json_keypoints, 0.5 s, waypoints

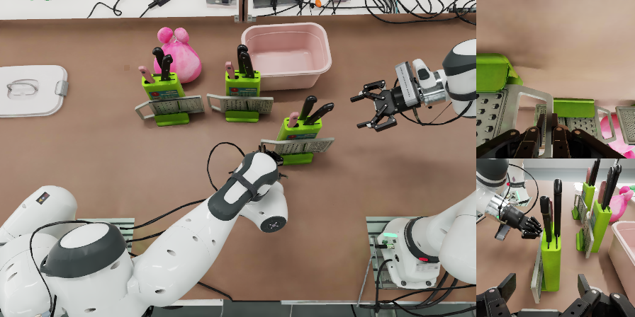R 366 -326 244, -6 83 -56, 100 7 0, 84. L 307 -49 93, 81 1 -59, -1 100 0, 10. Camera -45 29 1035, 32 1 -95, -1 -100 -1
{"right": {"points": [372.7, -425.5, 311.5, 314.0, -329.8, 244.4, 417.8, -322.9, 243.9]}, "left": {"points": [210.2, -49.8, 163.2, 307.3, -33.8, 92.8, 307.6, -63.7, 92.8]}}

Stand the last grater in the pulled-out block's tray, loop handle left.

{"right": {"points": [372.8, -425.2, 311.7, 314.1, -329.5, 244.7, 417.7, -322.7, 244.2]}, "left": {"points": [212.7, -53.5, 136.6, 311.0, -42.3, 68.0, 311.2, -62.4, 68.0]}}
